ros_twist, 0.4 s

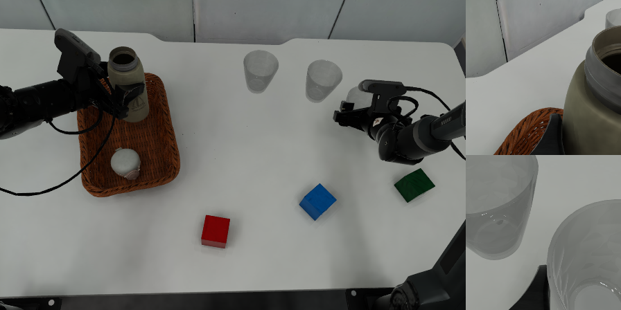R 444 -360 62, 82 -6 -57, -7 -100 0, 79. L 427 158 170, 66 -63 -41, -69 -72 1, 66. Camera -18 3 701, 46 -8 -88, -3 -100 7

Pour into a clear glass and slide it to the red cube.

right_twist: {linear: {x: -0.045, y: 0.090, z: 0.000}, angular: {x: -0.01, y: 0.00, z: 0.25}}
right_gripper: {position: 0.038}
left_twist: {linear: {x: -0.014, y: -0.090, z: 0.044}, angular: {x: -0.03, y: -0.13, z: -0.18}}
left_gripper: {position: 0.025}
